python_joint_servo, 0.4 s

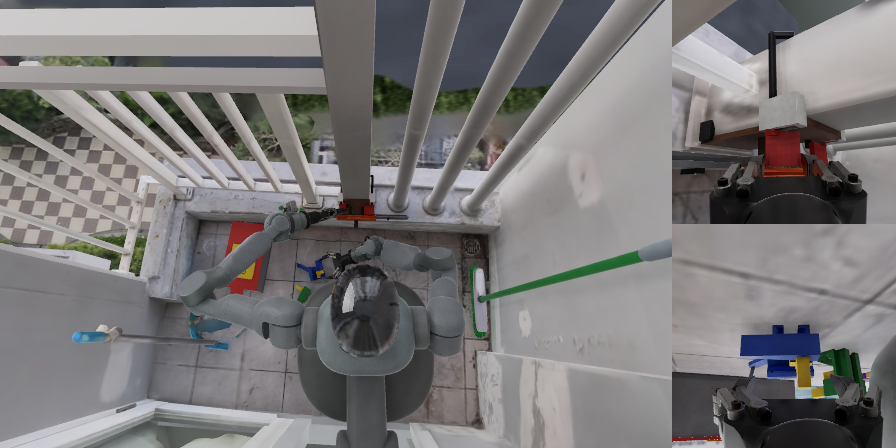R joints -20 80 -71 51 -149 -21 34, 256 200 65, -26 82 -51, -95 -30 1, 84. L joints 32 -23 26 -106 -126 28 -6, 453 99 345, 37 -75 -55, -1 -60 80, 39. Camera -11 6 1834, 26 7 -96, 4 -100 -7
right.servo_j([-0.352, 1.398, -1.246, 0.887, -2.604, -0.360, 0.587])
right.gripper.move(0.084)
left.servo_j([0.550, -0.405, 0.448, -1.849, -2.199, 0.482, -0.111])
left.gripper.move(0.039)

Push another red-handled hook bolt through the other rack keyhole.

left.servo_j([0.415, -0.477, 0.470, -1.994, -2.239, 0.446, -0.617])
left.gripper.move(0.000)
